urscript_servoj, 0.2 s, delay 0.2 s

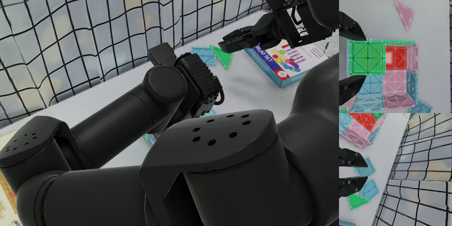R joints -2 -42 7 -127 -53 60 -12, 493 -203 159, 70 32 -64, 42 -91 1, 21. L joints -58 33 -87 -110 127 11 81, 390 33 81, 31 -1 -95, -1 -100 0, 74. Camera -108 381 872, 53 -36 -77, -56 -83 0
servoj([-0.0391, -0.7276, 0.1175, -2.2141, -0.9218, 1.0454, -0.2017]) # right
rq_move(205) # right
servoj([-1.0207, 0.5837, -1.5238, -1.9241, 2.2177, 0.1971, 1.4092]) # left
rq_move(80) # left

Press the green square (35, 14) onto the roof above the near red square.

rq_move(204) # right
servoj([-1.0195, 0.5855, -1.5256, -1.9244, 2.2151, 0.1963, 1.4062]) # left
rq_move(44) # left
